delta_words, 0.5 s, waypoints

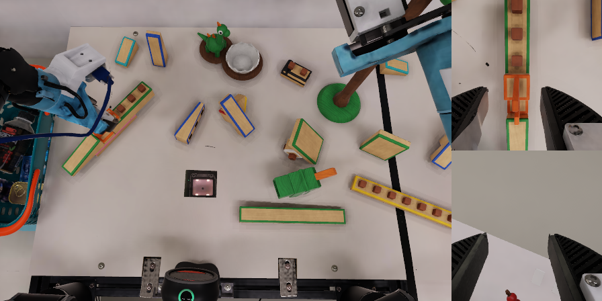R 128 157 233, -35 -28 89, 91 -33 25, 57. L -256 592 252, 18 96 19, 76 -1 -65, 50. Camera 690, 0 96 28, 100 0 0

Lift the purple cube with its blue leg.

R right 166 down 28 near 39 tipnear 3 cw 19 tipleft 25 close 1 L right 0 open 1
